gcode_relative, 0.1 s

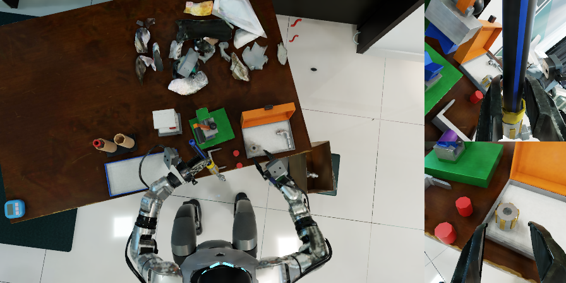R 319 -165 50, 79 50 -35, 54 -84 0, 40. L 318 21 149, 54 -84 1, -61 -39 69, 17. Camera 261 5 1189, 10 -1 -99, -5 -100 0

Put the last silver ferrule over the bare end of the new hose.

T1 G91 G1 X0.0 Y0.0 Z0.0 A0.0 B0.0 C0.0 S40.2
T2 G91 G1 X-12.8 Y-14.3 Z-5.0 A0.3 B1.2 C-6.1 S0.0
